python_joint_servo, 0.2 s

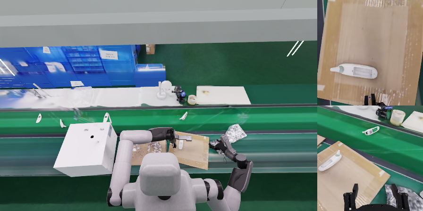R joints -23 25 49 -111 1 34 68, 365 -433 173, 77 29 -57, 38 -93 3, 70. L joints -90 -3 119 -74 -68 43 -22, 412 -136 67, 10 -24 -97, -99 10 -13, 6. Camera -108 16 1240, 64 -2 -77, -5 -100 -2
right.servo_j([-0.403, 0.437, 0.858, -1.933, 0.022, 0.595, 1.189])
right.gripper.move(0.070)
left.servo_j([-1.577, -0.057, 2.083, -1.286, -1.184, 0.742, -0.377])
left.gripper.move(0.006)

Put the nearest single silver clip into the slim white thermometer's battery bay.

left.servo_j([-1.554, -0.088, 2.072, -1.223, -1.111, 0.715, -0.456])
left.gripper.move(0.003)
